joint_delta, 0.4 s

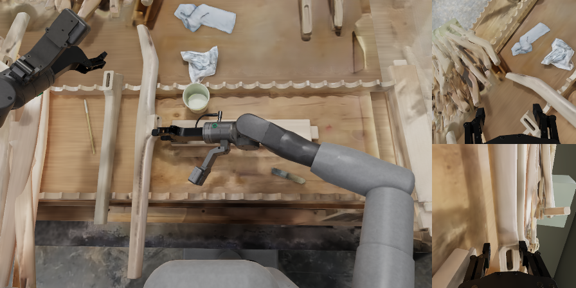R joints 68 21 -91 -82 -27 -21 1, 412 196 60, 7 96 -28, -2 28 96, 42. L joints 26 110 -47 -106 -71 46 -18, 535 302 315, 81 -21 -54, -52 -68 -51, 72. Camera 164 -5 824, 28 6 -96, 2 -100 -5

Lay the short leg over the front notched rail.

R529593520417533477521504 L500500500500500500500501
